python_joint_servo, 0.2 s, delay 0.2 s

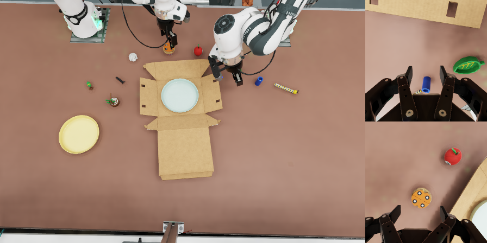R joints 42 11 31 -140 -12 148 -39, 136 -59 88, 0 0 -100, 85 53 0, 89. L joints -32 9 -11 -140 26 133 12, 338 277 76, 3 35 -94, -97 -21 -11, 55. Camera 838 29 927, -32 -1 -95, -2 100 0
right.servo_j([0.730, 0.193, 0.535, -2.436, -0.210, 2.590, -0.689])
right.gripper.move(0.089)
left.servo_j([-0.557, 0.163, -0.185, -2.451, 0.445, 2.325, 0.216])
left.gripper.move(0.055)

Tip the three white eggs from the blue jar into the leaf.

left.servo_j([-0.596, 0.117, -0.187, -2.537, 0.638, 2.213, 0.306])
left.gripper.move(0.057)
